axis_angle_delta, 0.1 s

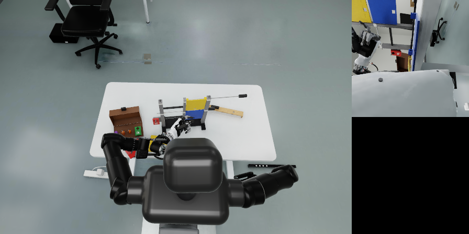R 181 -123 7, 80 60 2, 6 -5 -100, 31, tips -54 112 197, -55 179 187, -64 128 153, -84 130 144, -104 131 134. L 407 -47 228, 43 -77 47, 80 8 -59, 32, tips 39 125 192, 44 183 195, 56 130 159, 76 134 150, 96 137 141. Camera -93 30 1190, 47 2 -88, 3 -100 -1

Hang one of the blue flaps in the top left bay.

right position: 0.2 0.3 -0.2; rotation: 0.42 0.49 -0.77 3.1; gripper: 3.8; thumb: 0.0 0.0 0.0; index: 0.0 -0.1 0.0
left position: 0.0 0.0 0.0; gripper: 3.7; thumb: 0.0 0.1 0.0; index: 0.0 -0.1 0.0
